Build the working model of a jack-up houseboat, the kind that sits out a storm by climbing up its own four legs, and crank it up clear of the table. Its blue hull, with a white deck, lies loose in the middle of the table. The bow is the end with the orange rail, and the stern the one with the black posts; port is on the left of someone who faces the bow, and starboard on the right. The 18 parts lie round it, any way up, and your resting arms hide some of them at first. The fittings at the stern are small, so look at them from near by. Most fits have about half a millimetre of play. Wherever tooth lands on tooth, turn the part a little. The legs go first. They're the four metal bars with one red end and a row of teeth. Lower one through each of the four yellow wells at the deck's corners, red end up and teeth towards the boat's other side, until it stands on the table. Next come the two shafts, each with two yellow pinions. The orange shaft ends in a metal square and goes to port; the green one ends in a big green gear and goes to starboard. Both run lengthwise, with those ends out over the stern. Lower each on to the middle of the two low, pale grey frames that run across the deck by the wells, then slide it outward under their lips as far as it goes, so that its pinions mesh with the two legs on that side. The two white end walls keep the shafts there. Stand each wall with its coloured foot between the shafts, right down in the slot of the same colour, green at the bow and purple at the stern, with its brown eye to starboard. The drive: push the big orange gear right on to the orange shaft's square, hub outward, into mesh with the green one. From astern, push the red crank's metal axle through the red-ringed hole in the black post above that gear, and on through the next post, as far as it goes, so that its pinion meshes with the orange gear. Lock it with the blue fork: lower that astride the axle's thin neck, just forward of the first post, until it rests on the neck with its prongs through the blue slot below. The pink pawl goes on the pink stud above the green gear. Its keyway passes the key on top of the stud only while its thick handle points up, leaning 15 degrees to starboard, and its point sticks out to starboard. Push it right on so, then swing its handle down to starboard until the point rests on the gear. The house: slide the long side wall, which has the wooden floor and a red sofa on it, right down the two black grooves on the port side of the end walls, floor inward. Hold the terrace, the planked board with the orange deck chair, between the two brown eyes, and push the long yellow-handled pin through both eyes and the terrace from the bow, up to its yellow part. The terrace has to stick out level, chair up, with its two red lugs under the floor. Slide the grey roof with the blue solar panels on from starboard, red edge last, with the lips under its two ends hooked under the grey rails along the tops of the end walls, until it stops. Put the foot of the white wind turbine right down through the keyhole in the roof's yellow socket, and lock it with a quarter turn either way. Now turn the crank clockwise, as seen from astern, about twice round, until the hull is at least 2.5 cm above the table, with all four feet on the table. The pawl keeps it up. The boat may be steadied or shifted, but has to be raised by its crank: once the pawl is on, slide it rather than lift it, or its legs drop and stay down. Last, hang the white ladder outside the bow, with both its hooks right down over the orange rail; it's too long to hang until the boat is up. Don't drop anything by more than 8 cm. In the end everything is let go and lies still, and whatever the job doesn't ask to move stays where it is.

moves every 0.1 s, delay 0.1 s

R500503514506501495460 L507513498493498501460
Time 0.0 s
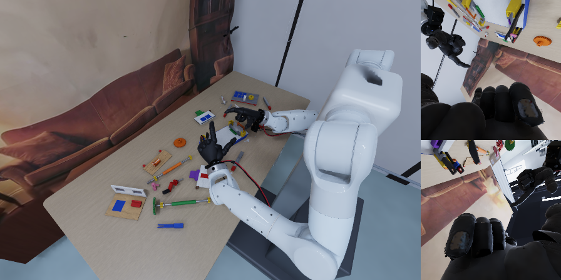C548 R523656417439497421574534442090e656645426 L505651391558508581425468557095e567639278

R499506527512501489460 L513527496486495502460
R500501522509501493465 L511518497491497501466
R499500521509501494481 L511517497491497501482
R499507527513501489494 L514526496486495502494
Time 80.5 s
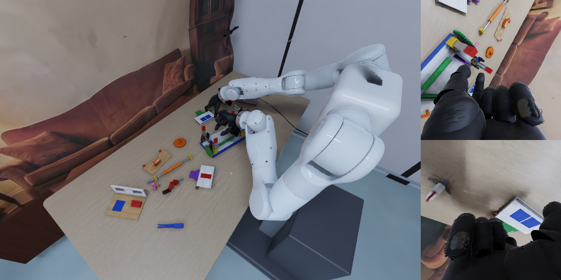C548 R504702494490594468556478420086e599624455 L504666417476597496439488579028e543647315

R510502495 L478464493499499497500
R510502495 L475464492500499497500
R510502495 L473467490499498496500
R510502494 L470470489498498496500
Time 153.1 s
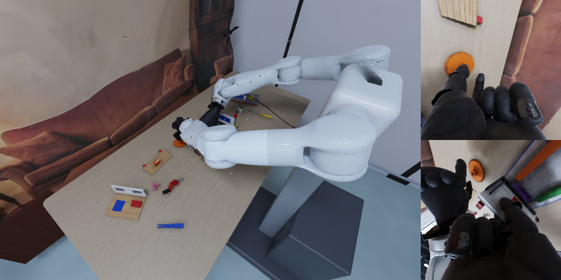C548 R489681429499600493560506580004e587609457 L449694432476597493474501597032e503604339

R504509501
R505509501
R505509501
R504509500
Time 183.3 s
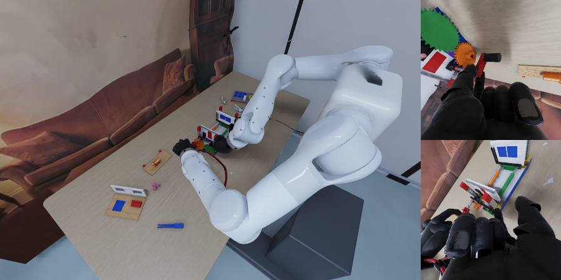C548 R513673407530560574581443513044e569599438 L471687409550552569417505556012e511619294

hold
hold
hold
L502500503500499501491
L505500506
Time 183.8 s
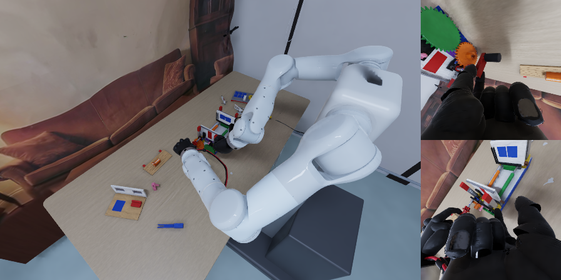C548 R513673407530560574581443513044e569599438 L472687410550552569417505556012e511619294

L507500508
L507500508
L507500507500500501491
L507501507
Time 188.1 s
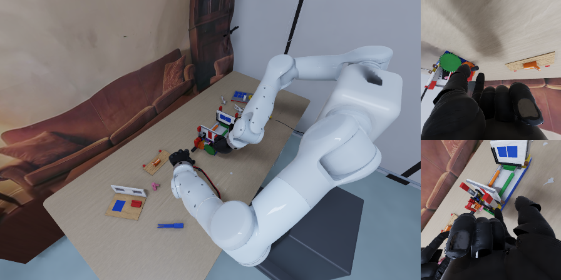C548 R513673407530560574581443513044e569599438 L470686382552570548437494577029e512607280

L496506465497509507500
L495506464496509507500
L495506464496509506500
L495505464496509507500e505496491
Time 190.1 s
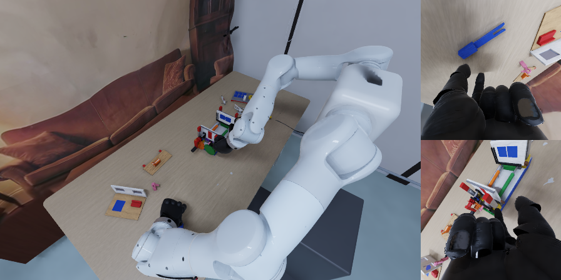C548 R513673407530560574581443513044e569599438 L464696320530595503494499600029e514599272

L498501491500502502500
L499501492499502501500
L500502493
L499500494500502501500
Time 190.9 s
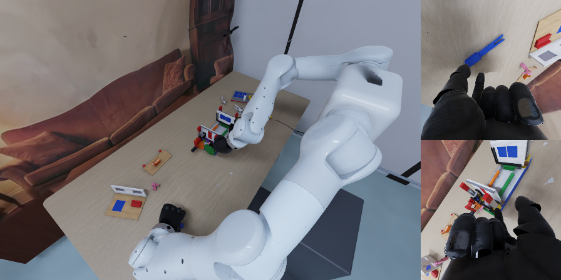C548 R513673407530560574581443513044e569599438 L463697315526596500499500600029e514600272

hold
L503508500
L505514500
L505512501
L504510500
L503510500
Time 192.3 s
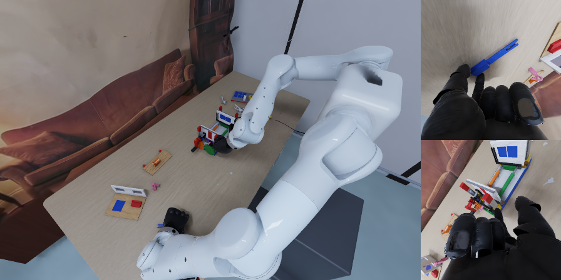C548 R513673407530560574581443513044e569599438 L465706315525597500499500600025e514605275

L501502500500500499493
L501502500
L500501501500500500483
L500501501500500500484
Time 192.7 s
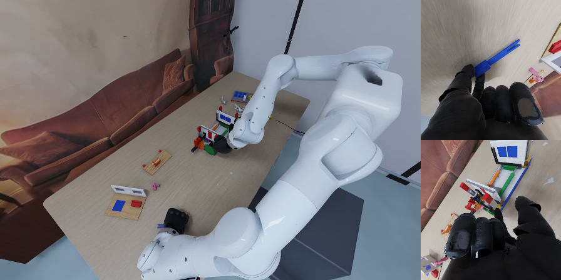C548 R513673407530560574581443513044e569599438 L466707315526597500499500600012e514606276

L500500501500500500491
L500500501500500500491
L500500501500500500491
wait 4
L501485503501499499491
L501471506501498498491
L499477504
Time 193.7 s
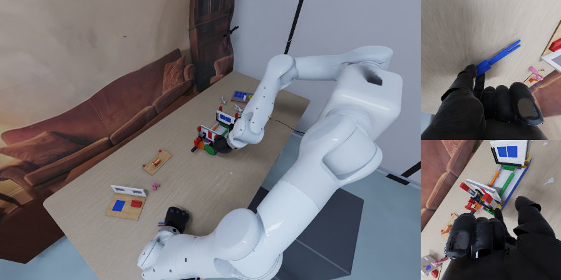C548 R513673407530560574581443513044e569599438 L466702316528596500498500600012e514603274

L502485516504498495491
Re496489498 L506486528506495489491
Re495488498 L503486528506496491491
R498498502 L503486526506496492491
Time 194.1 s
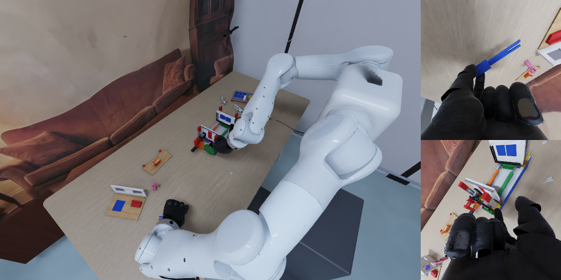C548 R513673407530560574581443513044e568598438 L468696324538592508492495600012e514601273

L504484530506494489491
L504487526505495491491
L504487527506496492491
Re497490498 L505486529506495489491
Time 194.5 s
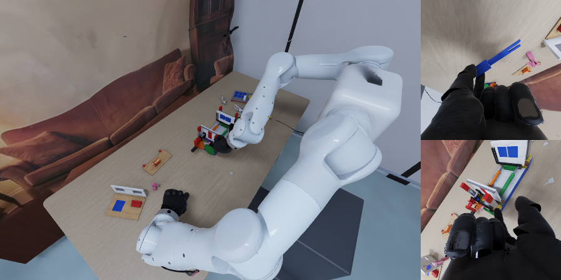C548 R513673407530560574581443513044e568596437 L469690335550585519483489598012e514602274

Re496489498 L504488527505496491491
R499499501 L503487526505495491491
L504485529506494489491
L505487526506496491491
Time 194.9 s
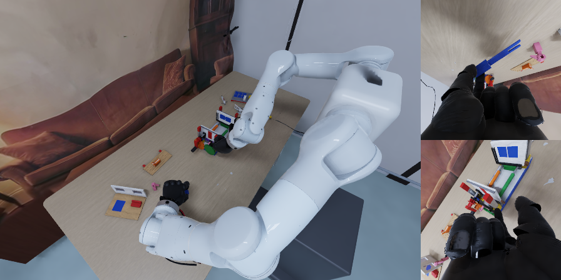C548 R513673407530560574581443513044e567595437 L471685347560574530473484595012e513603276

L506488526505496491491
L505486529506494489491
L506488525505496491491
Re498493498 L506489524505496491491
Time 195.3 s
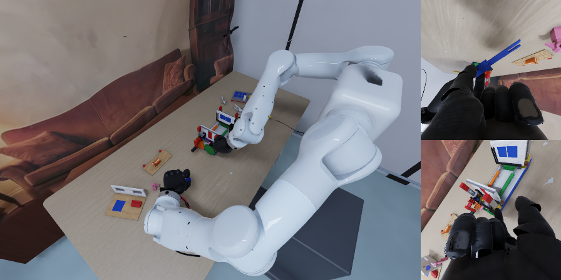C548 R513673407530560574581443513044e567594437 L473679358568563539464481592012e513605277

Re498493498 L506486529506494489491
R499499501 L507489526505496491491
L507489525505496491491
L505487528506494489491
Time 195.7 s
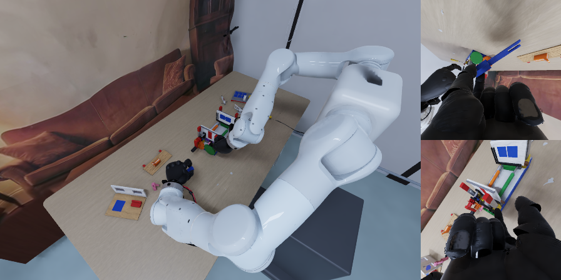C548 R513673407530560574581443513044e567593437 L475674369572549549454480587012e513607279

L506489525505496491491
L507489525505496491491
L505486529506494489491
L506488525505496491491
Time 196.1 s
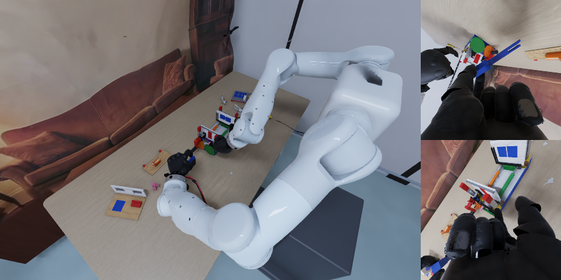C548 R513673407530560574581443513044e567593437 L477668380574533559444481581012e512609280

L507489525505496491491
L506487529506494489491
L507489526505496491491
Re498495498 L507489525504496491491
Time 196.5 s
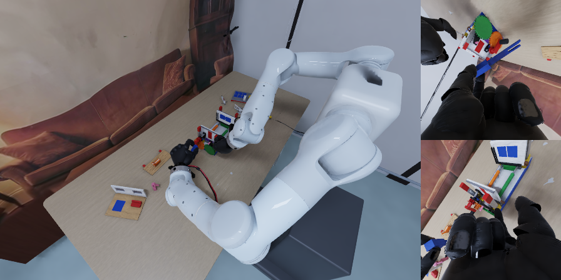C548 R513673407530560574581443513044e567592436 L479664390573519565437483576012e512611283

Re498494498 L505487528505494489491
L508488525505496491491
L507488525505496491491
L505487529506494489491
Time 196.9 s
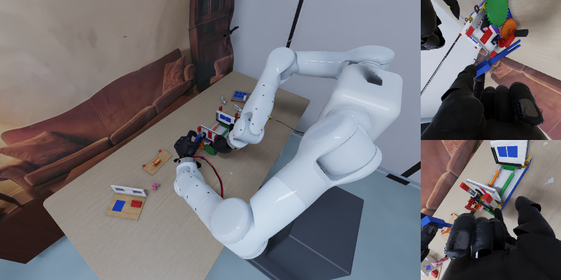C548 R513673407530560574581443513044e566591436 L481659401570504571430487570012e512614286

L507488526506496490491
L507488525505496490491
L504487528505494489491
L507488526505496491491
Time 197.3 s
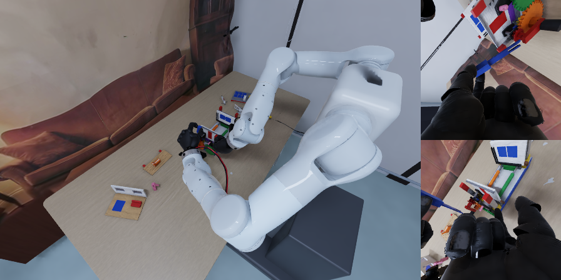C548 R513673407530560574581443513044e566591436 L483653412564488576423493563012e512618290

L503494523505496492491
L497498522504495493491
L497501520503496494491
L496501513502497496491
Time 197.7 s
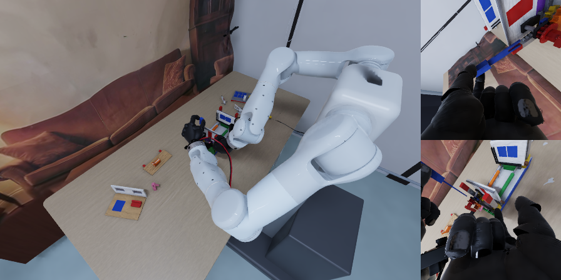C548 R513673407530560574581443513044e566591436 L484651422558476578419498559012e513622296

L495505506
L495508502
L496509500
L498509500
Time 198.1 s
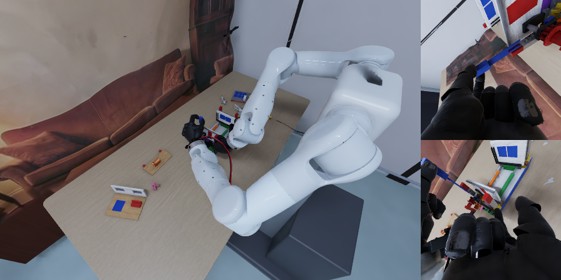C548 R513673407530560574581443513044e566591436 L483653425556474579418499557012e514625300

L498509500
L499509500
L499510500
L499508500
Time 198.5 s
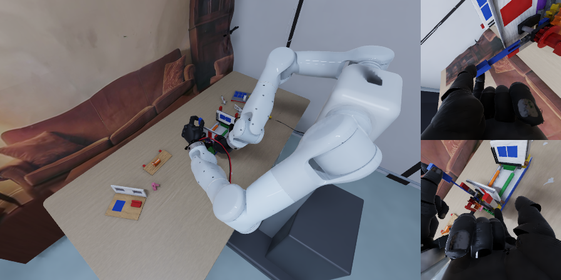C548 R513673407530560574581443513044e566591436 L482656425556474579418499557012e514626301

L499505499
L499502499
L500502499
L500502499
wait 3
L499503499499501499491
L499506498498502498491
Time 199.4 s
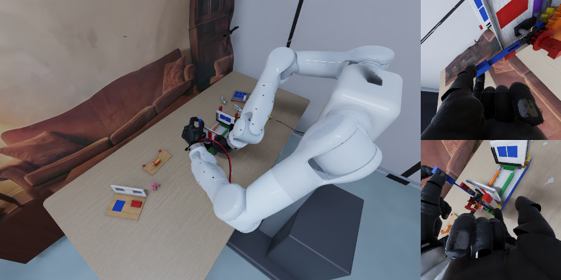C548 R513673407530560574581443513044e566591436 L482658425556474579418500558012e514626302

L499505499498502498491
hold
hold
hold
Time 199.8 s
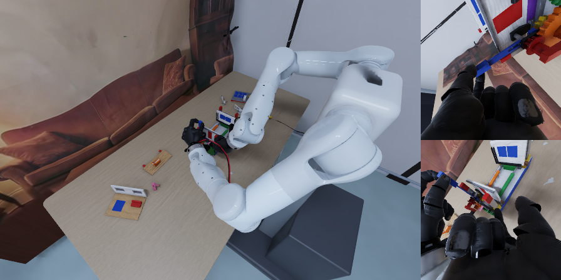C548 R513673407530560574581443513044e566591436 L482659425556474578419503559012e514626302

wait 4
L500501500
L500501500
L500502500
L500503500
L500505500
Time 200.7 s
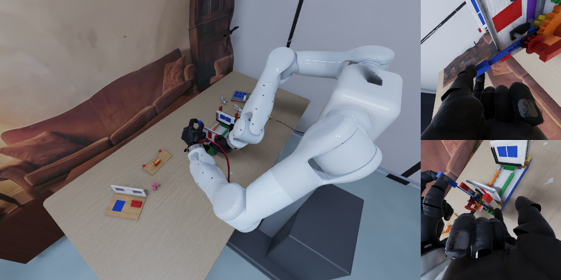C548 R513673407530560574581443513044e566591436 L482659425556474578419503559012e514626302

L500505500
L501506500
L501506500
L501507500
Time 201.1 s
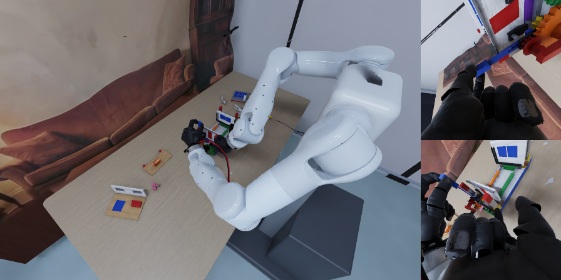C548 R513673407530560574581443513044e566591436 L482661425557474578419502559012e514627303

L501507500
L501505500
L501502500
hold
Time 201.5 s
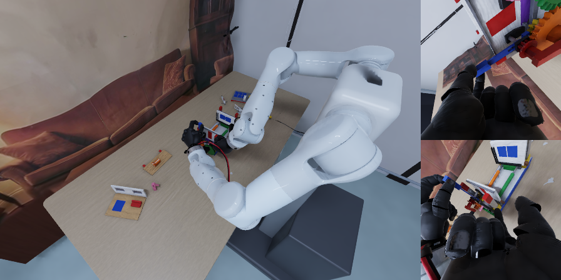C548 R513673407530560574581443513044e566591436 L482662425557474578419503559012e515627304

hold
L500504500
L500507500
L500508500
L500508500
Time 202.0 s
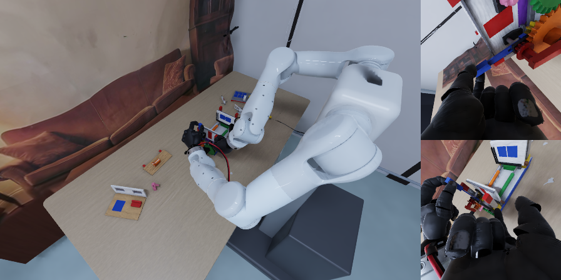C548 R513673407530560574581443513044e566591436 L482664425557474578419503559012e515628305

L500505500
L500505500
L500505500
L500506500
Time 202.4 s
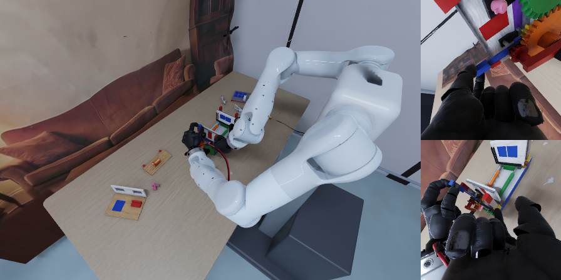C548 R513673407530560574581443513044e566591436 L482666425557474578419503559012e516629306

L500506500
L500503500
hold
hold
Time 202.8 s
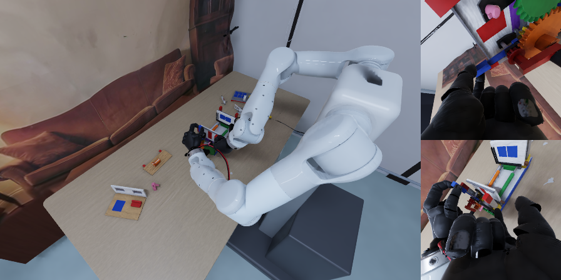C548 R513673407530560574581443513044e566591436 L482667425557474578419502559012e516630307

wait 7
L501501500500500501517
L501501500500500501517
L500501500500500500512
L500498501
L500497501
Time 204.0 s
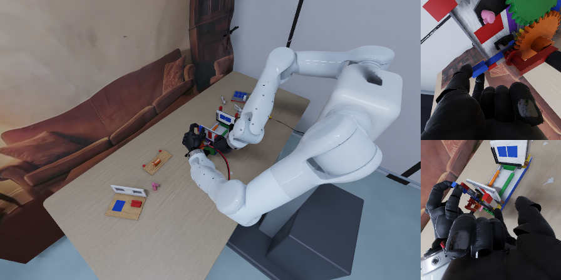C548 R513673407530560574581443513044e566591436 L482669424556475579419503559023e516630307

L500497501
hold
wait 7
L492498489
L484496478
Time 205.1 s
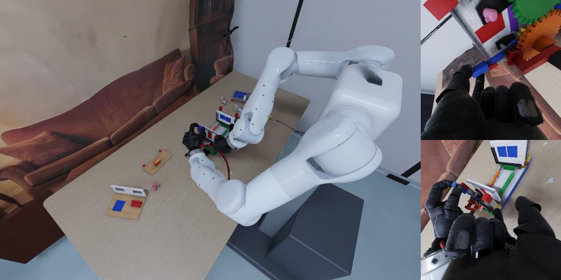C548 R513673407530560574581443513044e566591436 L482667424557474578420502560023e516629306

L478500472495501506500
L479504473492503511500
L480505476491505514500
L482508478490505515500
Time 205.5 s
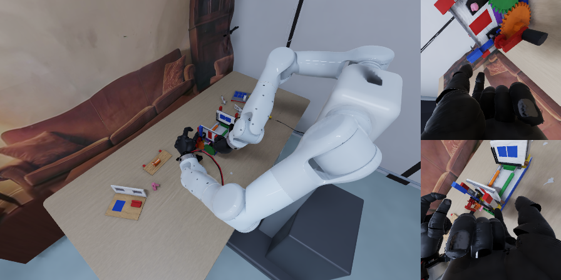C548 R513673407530560574581443513044e566591436 L474668413563489577423496563023e513624301

L482508478491505515500
L482508478491505515500
L481509478490505516500
L481508478490505516500
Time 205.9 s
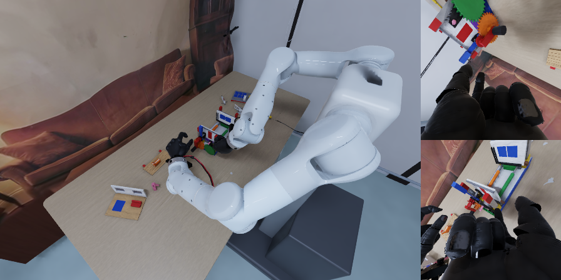C548 R513673407530560574581443513044e566591436 L468670405569511572429489570023e510620300

L482507478490505515500
L482507478491505515500
L482507478491505515500
L481507478490504515500
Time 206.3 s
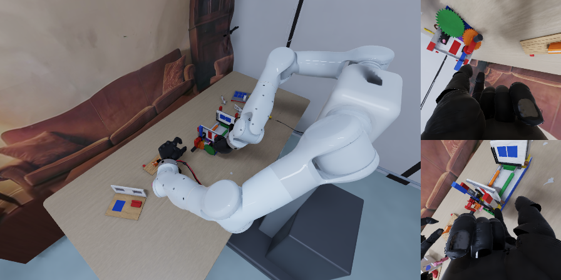C548 R513673407530560574581443513044e566591436 L460674395568540561440484578023e507615299

L481507478491504515500
L482507479491505515500
L483507479490505515500
L482506478491505515500
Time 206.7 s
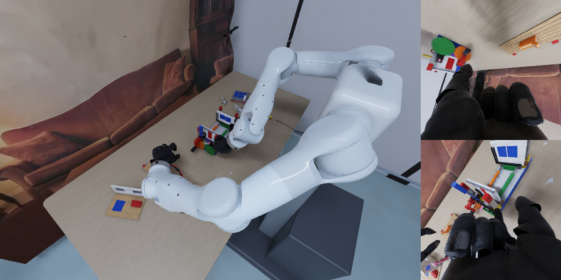C548 R513673407530560574581443513044e566591436 L454677388562560550449482584023e505612298

L482507478491505515500
L482508478490505515500
L482506478491505516500
L482506478491504516500
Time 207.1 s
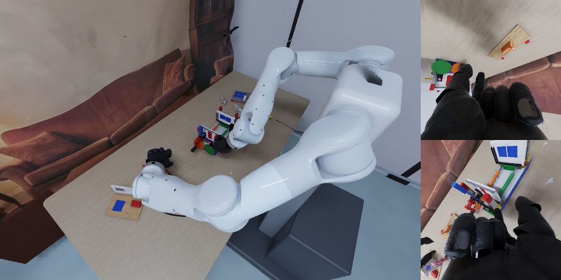C548 R513673407530560574581443513044e566591436 L446680378548581534462484591023e504608297

L483507478490504515500
L485507479491506515500
L484507480491506515500
L483507478491505515500
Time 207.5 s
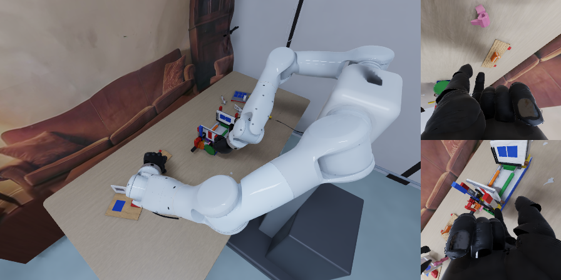C548 R513673407530560574581443513044e566591436 L439683369530594519472489596023e503604295

L485506480492504514500
L488506483493504511500
L491505487494503509500
L494502493497501505500
